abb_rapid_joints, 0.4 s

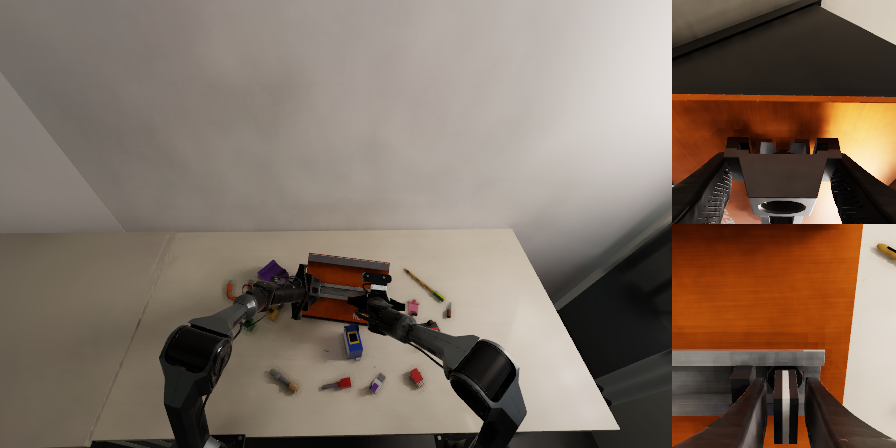R joints 43 107 -62 -56 35 91, 391 -109 94, 63 -9 -77, -14 -99 0, 23. L joints -16 112 -62 -84 26 -13, 422 81 91, 46 -58 -67, 77 -12 63, 58. Camera -52 34 926, 67 -2 -74, -1 -100 2
T_ROB_R: MoveAbsJ [42.5,107.4,-62.4,-55.5,34.7,90.6], vmax, fine, tool0;
T_ROB_R: g_MoveTo 23.1;
T_ROB_L: MoveAbsJ [-15.8,112.0,-61.9,-84.3,26.4,-13.4], vmax, fine, tool0;
T_ROB_L: g_MoveTo 58.0;

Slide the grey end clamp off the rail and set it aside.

T_ROB_R: MoveAbsJ [43.1,106.5,-62.0,-55.1,35.2,90.5], vmax, fine, tool0;
T_ROB_R: g_MoveTo 23.6;
T_ROB_L: MoveAbsJ [-14.9,111.8,-61.8,-83.1,27.0,-13.3], vmax, fine, tool0;
T_ROB_L: g_MoveTo 56.3;
